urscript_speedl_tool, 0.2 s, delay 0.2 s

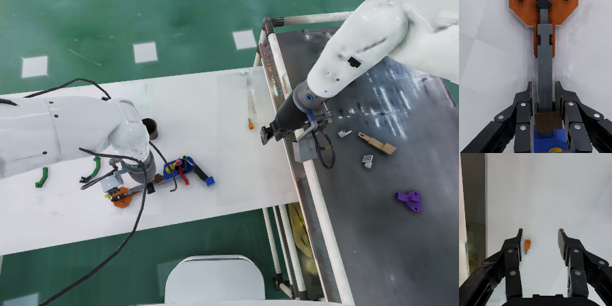R 160 627 256, -10 99 2, -94 -9 -33, 41. L -237 782 144, -16 98 -7, -43 -1 90, 26. Camera 809, 5 95 32, 100 -5 0

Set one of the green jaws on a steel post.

speedl(in_tool([0.000, 0.000, 0.000, 0.00, 0.00, 0.00]), a=5) # right
rq_move(145) # right
speedl(in_tool([0.143, 0.116, -0.027, 0.25, -0.08, -0.68]), a=5) # left
rq_move(145) # left
